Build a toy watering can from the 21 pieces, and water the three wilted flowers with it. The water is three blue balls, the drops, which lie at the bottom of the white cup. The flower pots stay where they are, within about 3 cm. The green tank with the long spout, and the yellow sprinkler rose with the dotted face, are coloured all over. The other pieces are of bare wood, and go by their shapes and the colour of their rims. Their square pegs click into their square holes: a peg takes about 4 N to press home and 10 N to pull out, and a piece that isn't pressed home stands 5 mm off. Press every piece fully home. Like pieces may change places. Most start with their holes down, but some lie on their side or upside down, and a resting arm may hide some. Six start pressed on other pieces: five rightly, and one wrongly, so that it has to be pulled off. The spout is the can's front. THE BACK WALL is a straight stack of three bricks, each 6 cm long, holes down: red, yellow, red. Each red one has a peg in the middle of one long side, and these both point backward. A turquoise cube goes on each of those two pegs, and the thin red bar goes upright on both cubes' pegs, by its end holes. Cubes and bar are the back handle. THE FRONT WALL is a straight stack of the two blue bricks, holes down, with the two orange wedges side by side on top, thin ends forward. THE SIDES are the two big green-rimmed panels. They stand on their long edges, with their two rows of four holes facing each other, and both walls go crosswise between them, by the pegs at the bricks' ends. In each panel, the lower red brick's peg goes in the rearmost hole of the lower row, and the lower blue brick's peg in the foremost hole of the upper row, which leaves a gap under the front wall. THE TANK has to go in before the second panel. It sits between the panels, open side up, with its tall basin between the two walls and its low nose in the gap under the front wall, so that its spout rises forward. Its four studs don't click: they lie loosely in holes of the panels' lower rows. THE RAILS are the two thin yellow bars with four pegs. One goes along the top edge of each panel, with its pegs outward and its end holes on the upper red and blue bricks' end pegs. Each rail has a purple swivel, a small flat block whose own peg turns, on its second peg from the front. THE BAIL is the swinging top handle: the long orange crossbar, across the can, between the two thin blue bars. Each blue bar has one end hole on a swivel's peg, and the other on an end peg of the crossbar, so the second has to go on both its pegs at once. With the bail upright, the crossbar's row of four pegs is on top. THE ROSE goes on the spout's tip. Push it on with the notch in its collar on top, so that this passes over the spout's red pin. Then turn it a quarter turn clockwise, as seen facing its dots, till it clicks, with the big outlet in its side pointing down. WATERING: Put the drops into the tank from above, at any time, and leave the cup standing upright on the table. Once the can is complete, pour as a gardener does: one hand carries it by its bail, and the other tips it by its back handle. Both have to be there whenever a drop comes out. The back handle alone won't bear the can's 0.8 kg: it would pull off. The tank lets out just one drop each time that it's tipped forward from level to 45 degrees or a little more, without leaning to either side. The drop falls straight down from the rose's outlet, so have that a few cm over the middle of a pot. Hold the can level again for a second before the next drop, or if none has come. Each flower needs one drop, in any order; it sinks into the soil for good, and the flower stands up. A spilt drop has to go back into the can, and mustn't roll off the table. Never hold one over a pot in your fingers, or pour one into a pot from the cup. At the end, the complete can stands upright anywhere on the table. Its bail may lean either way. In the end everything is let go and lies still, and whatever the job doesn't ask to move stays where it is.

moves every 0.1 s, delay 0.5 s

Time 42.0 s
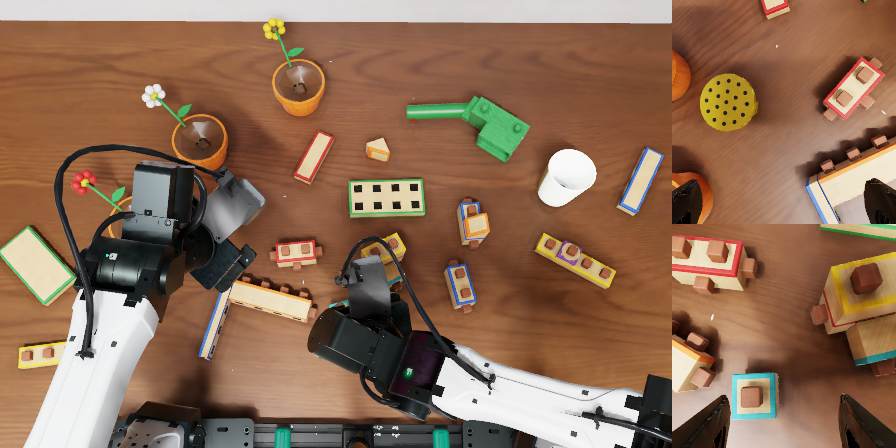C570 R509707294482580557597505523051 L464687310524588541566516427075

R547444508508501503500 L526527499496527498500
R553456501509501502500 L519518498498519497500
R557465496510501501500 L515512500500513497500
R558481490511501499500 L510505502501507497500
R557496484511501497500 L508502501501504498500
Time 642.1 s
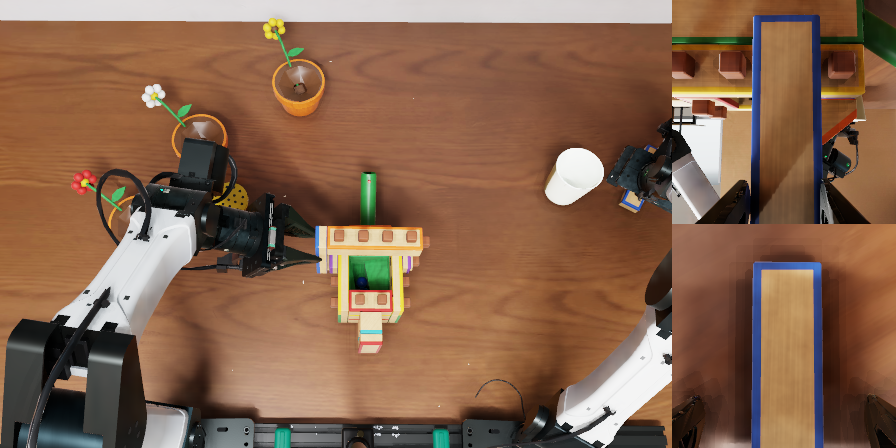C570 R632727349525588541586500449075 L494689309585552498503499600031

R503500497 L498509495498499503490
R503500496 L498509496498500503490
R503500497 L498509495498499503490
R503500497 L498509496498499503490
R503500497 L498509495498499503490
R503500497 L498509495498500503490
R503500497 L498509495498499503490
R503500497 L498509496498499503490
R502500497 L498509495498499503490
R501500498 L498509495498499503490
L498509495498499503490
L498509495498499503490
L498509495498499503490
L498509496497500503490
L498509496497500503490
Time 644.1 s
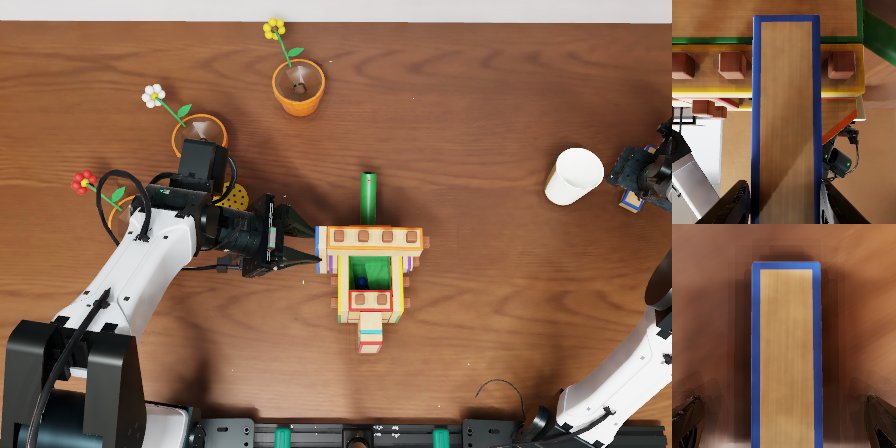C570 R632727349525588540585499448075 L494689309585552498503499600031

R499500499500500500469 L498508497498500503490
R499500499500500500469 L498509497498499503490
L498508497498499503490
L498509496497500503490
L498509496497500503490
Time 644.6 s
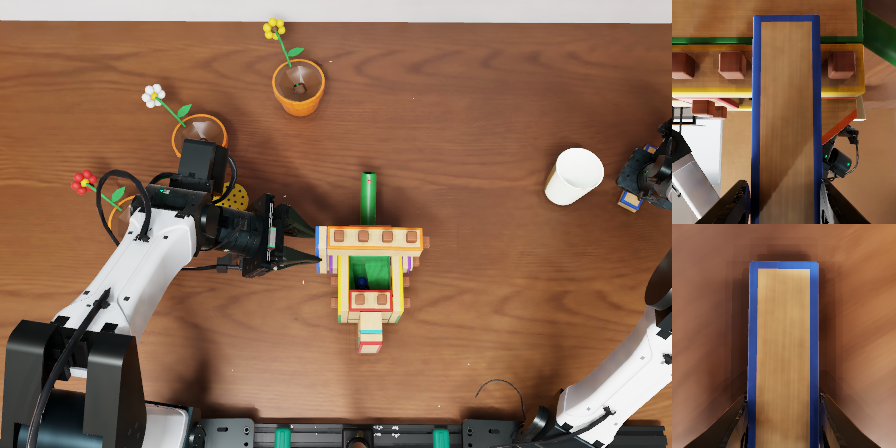C570 R632727349525588540585499448031 L494689309585552498503499600031

L498508496498500503490
L498508497498500503490
L498508497498499503490
L498508497498500503490
L498508496498500503490
L498508497498500502490
R502490503502499499490 L499508497498500502490
R505480508503499498490 L498508497498500503490
R505471509503499498490 L498509496498499503490
R505462510504499498490 L498509497498499503490
R508446514505499497490 L498509496497499503490
R510431519507499496490 L498509496497500503490
R512413522509499495490 L498508496497500503490
R511404521510499495490 L498508496498500503490
R505404517510499496490 L498508497498500503490
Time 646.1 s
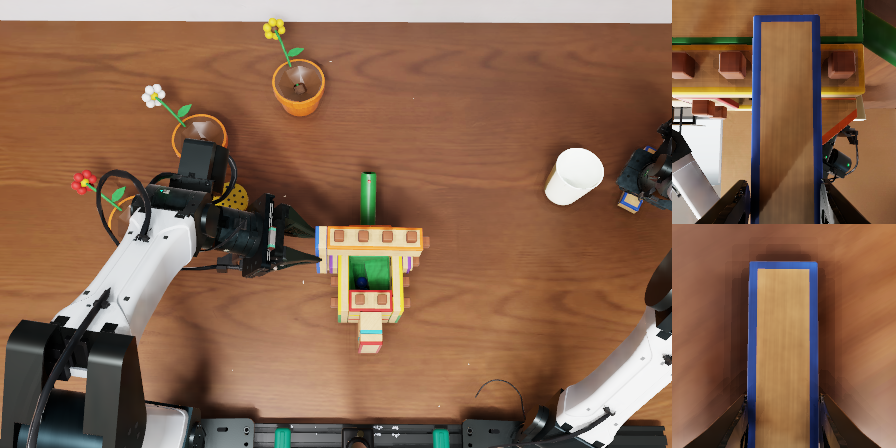C570 R631726347524590537585499448031 L494689309585552498503499600031

R499407512510499498490 L498508497498500503490
R488423504508500503490 L498508497498500502490
R479436499507501507490 L498508497498500502490
R465459493505502514490 L498508497498499503490
R452476491504504520490 L498509497498499503490
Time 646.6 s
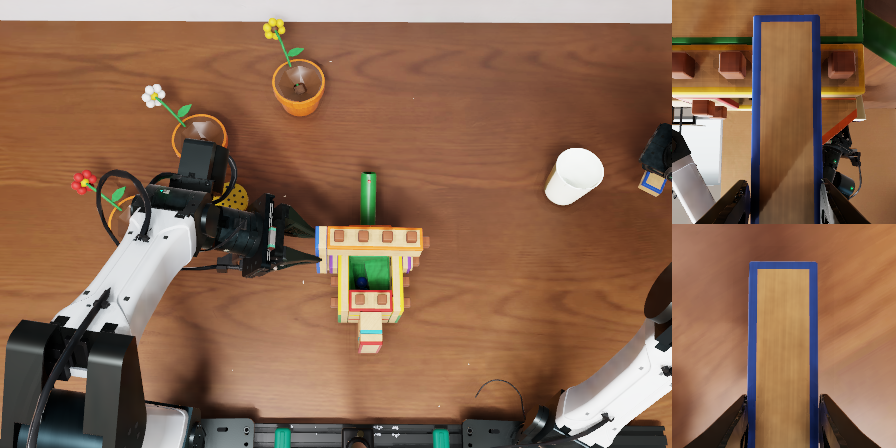C570 R632703349523590536585499448031 L494689309585552498503499600031

R440487488502505525490 L498509496497499503490
R432494484500507530490 L498509496497500503490
R428496480498510532490 L498509496497500503490
R427495478497512534490 L498508496498500503490
R426490475494513534490 L498508497498500503490
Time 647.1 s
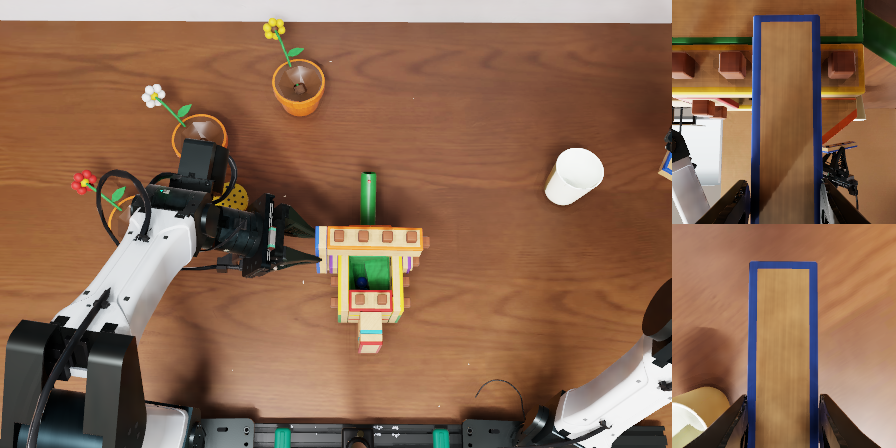C570 R626688343515593533583506445031 L494689309585552498503498600031

R426487473492514535490 L498508497498499503490
R427484472490516535490 L498508497498500503490
R428482470488517535490 L498508496497500503490
R429478468485518534490 L498508497498500502490
R431475467482519534490 L498508497498500502490
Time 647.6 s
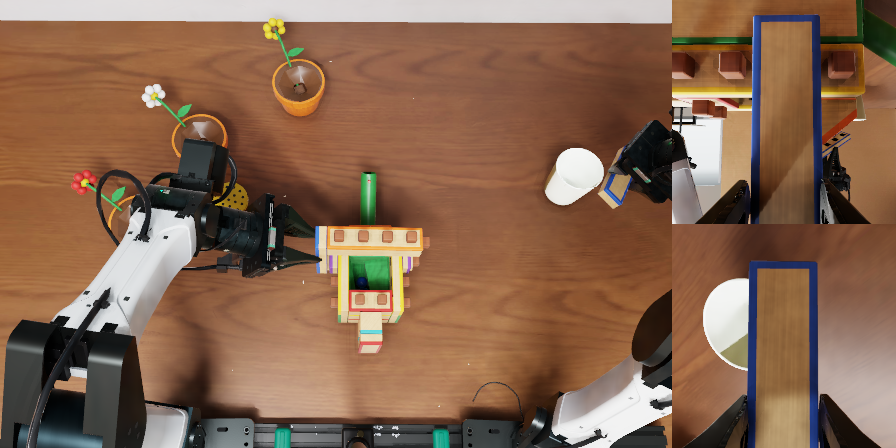C570 R596691330479596520567529431031 L494689309585552498503498600031

R434472467479520533490 L498508497498499503490
R437470467477521533490 L498509497498499503490
R443469472478520530490 L498509496497499503490
R448469476478518527490 L498509496497500503490
R457472484483515522490 L498509496497500503490
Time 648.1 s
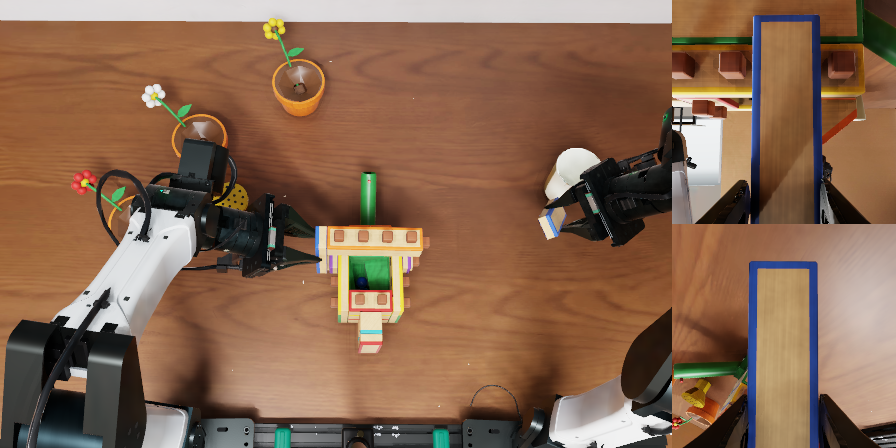C570 R571689315448585508540532414031 L494689309585552498503498600031

R463476489486512518490 L498508496498499503490
R472480495492509513490 L498508497498499503490
R477483500495506510490 L498509496497499503490
R484486503499504507490 L498508496497500503490
R488488503500503506490 L498508496497500503490
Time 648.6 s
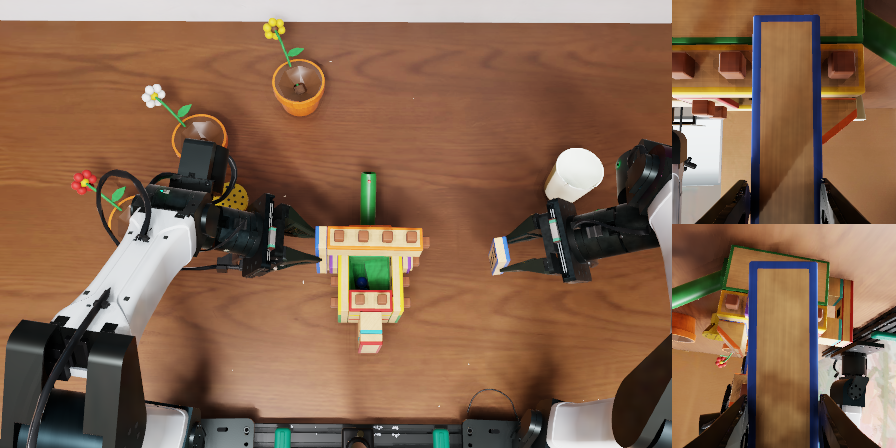C570 R547681298422562497509506401031 L494689309585552498503498600031

R491489503501502505490 L498508497498500502490
R492489503502501504490 L498508497498500502490
R494490504503501504490 L498508497498499503490
R494490503503501504490 L498508497498499503490
R495490503503500503490 L498509496497499503490
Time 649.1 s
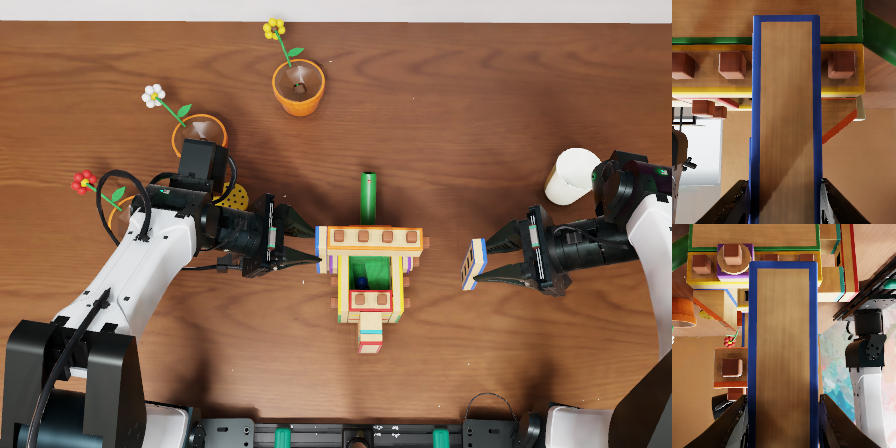C570 R540678296417555497501497400031 L494689309585552498503498600031

R495490503504500503490 L498509496497500503490
R495490504504500503490 L498508496497500503490
R495490503504500503490 L498508496498499503490
R495490503504500503490 L498508497498499503490
R495490503504500503490 L498509496497499503490
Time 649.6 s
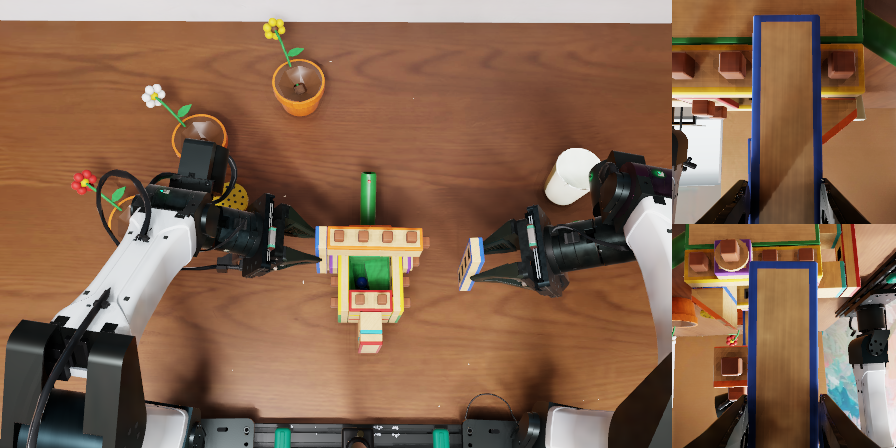C570 R540678296416554497500495400031 L494689309585552498503498600031

R495490504504500503490 L498508496497500503490
R495491504503500503490 L498508496497500503490
R496492503503500503490 L498508497498499502490
R496492504503500503490 L498508497498499502490
R497492503503500503490 L498508496497499503490
R497492503503500503490 L498509496497499503490
R497493503503500502490 L498509496497499503490
R497493503503500502490 L498509496497500503490
